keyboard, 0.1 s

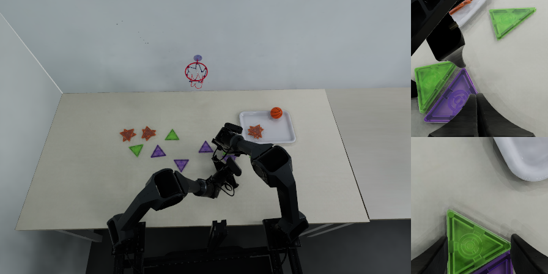R 138 1006 499, 21 95 24, 90 -10 -42, 59. L 135 1008 425, 46 54 70, 61 38 -70, 0. Camera 1024, 2 87 49, 100 -2 0

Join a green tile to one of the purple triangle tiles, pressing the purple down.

R> s1 x6 L> r1 w1
